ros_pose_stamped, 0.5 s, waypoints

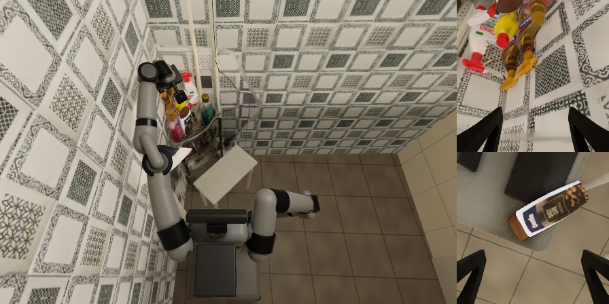R 116 -156 -233, -13 31 -94, 93 37 -1, 89. L 552 228 490, 40 30 -86, -63 78 -2, 59. Camera -158 -35 1229, 47 0 -88, 0 -100 0
right_pose: {position: {x: 0.1162, y: -0.1557, z: -0.2332}, orientation: {x: -0.555, y: -0.814, z: -0.093, w: 0.143}}
right_gripper: {position: 0.0890}
left_pose: {position: {x: 0.5520, y: 0.2279, z: 0.4903}, orientation: {x: -0.322, y: 0.910, z: 0.078, w: 0.250}}
left_gripper: {position: 0.0588}

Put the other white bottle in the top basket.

right_pose: {position: {x: 0.1087, y: -0.1622, z: -0.3371}, orientation: {x: -0.780, y: -0.617, z: -0.066, w: 0.076}}
right_gripper: {position: 0.0900}
left_pose: {position: {x: 0.5521, y: 0.2278, z: 0.4902}, orientation: {x: -0.321, y: 0.910, z: 0.077, w: 0.250}}
left_gripper: {position: 0.0600}
